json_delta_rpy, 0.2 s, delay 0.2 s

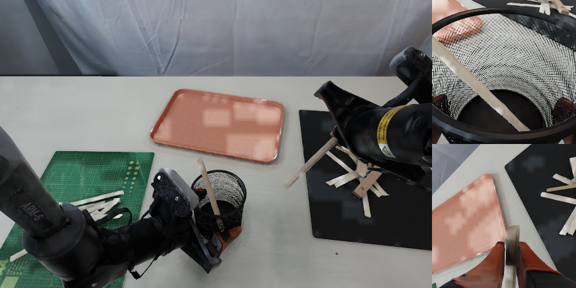R 300 -198 185, 73 3 -68, -45 -73 -52, 6. L 256 -7 36, 56 -72 -42, -79 -61 0, 86. Camera -12 -14 483, 70 1 -72, 0 -100 -1

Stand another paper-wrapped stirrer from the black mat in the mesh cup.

{"right": {"position": {"x": -4.7, "y": 40.2, "z": 16.2}, "rotation": {"roll": -4.4, "pitch": -6.0, "yaw": 14.5}, "grip": 0.00}, "left": {"grip": 0.79}}
